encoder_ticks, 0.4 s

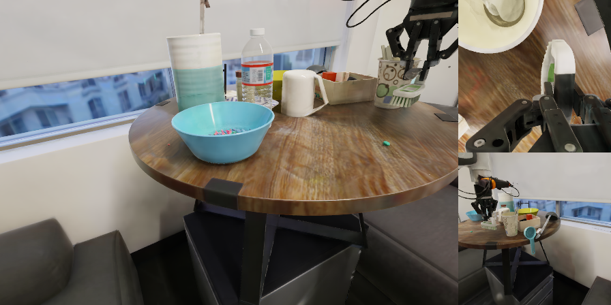R joints 1 -30 -11 -142 -6 112 -99, 377 -82 98, -3 0 -100, -100 -6 3, 20. Camera 197 490 193, 74 -48 -47, -57 -82 -6
2056,1712,1918,428,1977,3320,920,20

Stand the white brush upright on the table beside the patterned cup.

2055,1682,1877,378,1945,3359,812,0
